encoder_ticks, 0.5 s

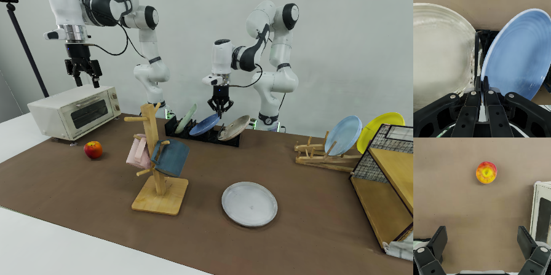R joints 2 -2 2 -103 1 104 7, 567 -356 308, 6 2 -100, -6 -100 -3, 88. L joints -9 -28 -33 -151 -18 125 -27, 301 141 125, 1 0 -100, 2 -100 0, 5. Camera 1190 318 529, -83 -23 -51, -27 96 0
2066,2027,2067,875,2064,3236,2125,88,1945,1728,1671,335,1846,3475,1739,5

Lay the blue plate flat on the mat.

2066,2027,2067,875,2064,3236,2125,88,1944,1644,1752,355,1861,3358,1795,0
